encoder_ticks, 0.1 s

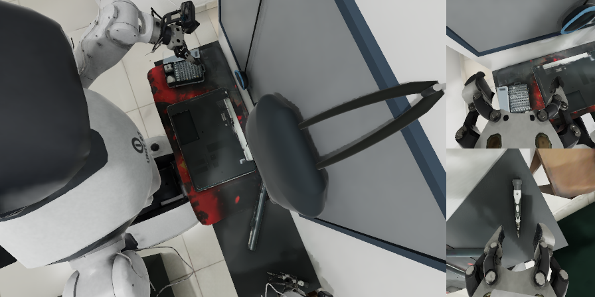R joints -84 -35 95 -87 -35 33 76, 361 -544 59, 18 -13 -97, -60 -80 -1, 63. L joints 109 -80 -122 -134 51 -29 -61, 357 341 217, 79 -23 -57, -28 -96 0, 120. Camera 266 -138 967, 6 15 -99, 94 -35 0
1088,1654,3124,1053,1652,2424,2911,63,3291,1139,661,523,2625,1713,1353,120

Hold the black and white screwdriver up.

1108,1648,3104,1074,1646,2428,2908,62,3291,1139,661,523,2625,1713,1353,120
